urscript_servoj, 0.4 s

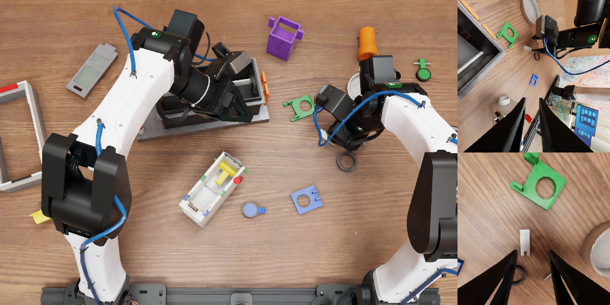R joints 1 107 67 -41 -9 -51, 362 -218 32, 14 15 -98, 79 -61 2, 48. L joints -19 116 97 -67 51 10, 339 0 167, -20 -75 -63, -40 -52 75, 21. Camera 28 35 895, 31 -1 -95, 0 -100 1
servoj([0.0156, 1.8736, 1.1666, -0.7205, -0.1602, -0.8901]) # right
rq_move(125) # right
servoj([-0.3276, 2.0209, 1.6911, -1.1706, 0.8852, 0.1696]) # left
rq_move(198) # left

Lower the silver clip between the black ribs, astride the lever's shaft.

servoj([0.0345, 1.9052, 1.1213, -0.6721, -0.1655, -0.8796]) # right
rq_move(123) # right
